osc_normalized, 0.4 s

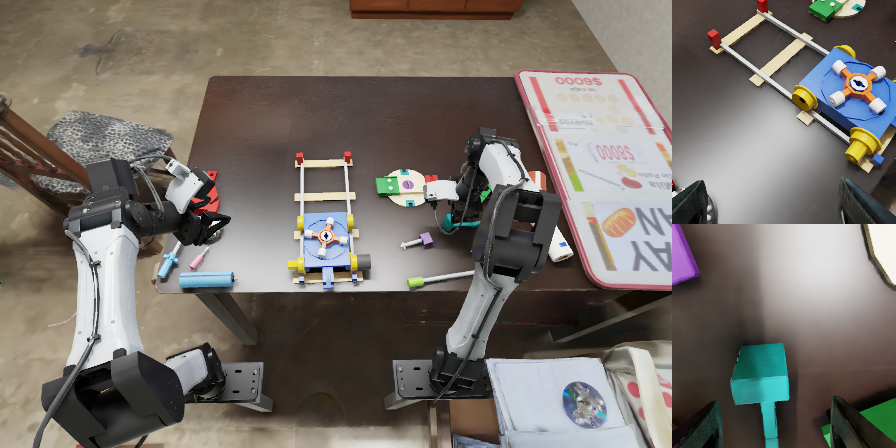R 400 -334 68, 4 4 -100, 100 -2 4, 53. L 290 227 248, 55 -56 -62, -71 -70 0, 64. Camera -98 -2 843, 51 -2 -86, -2 -100 2

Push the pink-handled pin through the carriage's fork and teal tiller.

[0.049, 0.116, 0.205, -0.143, -0.139, -0.597, -0.11, 0.000, 0.000, 0.000, 0.000, 0.000, 0.000, -0.31]
